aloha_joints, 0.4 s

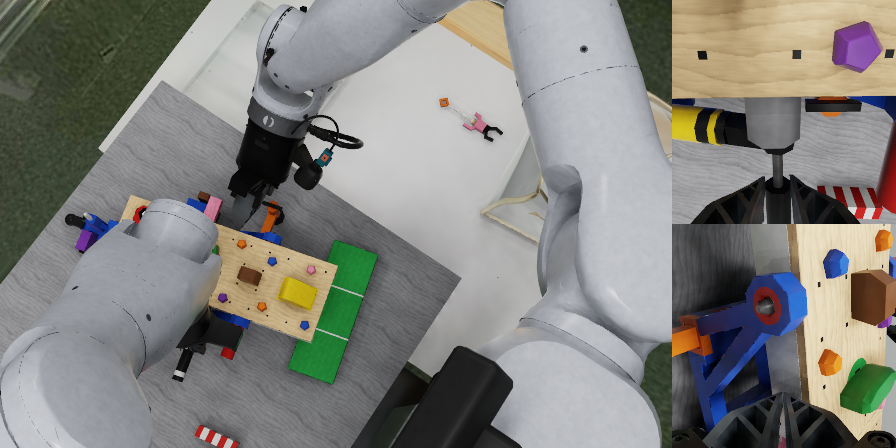R joints 6 -47 -59 -85 -43 -32 -32, 361 -105 234, -7 77 -63, -7 63 77, 0. L joints -23 -100 61 -93 -117 46 -8, 321 63 227, -8 27 -96, -96 -26 1, 12. Camera 124 22 1240, 13 -19 -97, -83 -56 0
[-0.401, -1.739, 1.069, -1.631, -2.044, 0.805, -0.135, 0.16, 0.109, -0.823, -1.031, -1.489, -0.757, -0.559, -0.564, 0.00]

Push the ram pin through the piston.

[-0.448, -1.749, 1.081, -1.659, -2.059, 0.777, -0.155, 0.00, 0.109, -0.823, -1.031, -1.489, -0.757, -0.559, -0.564, 0.00]
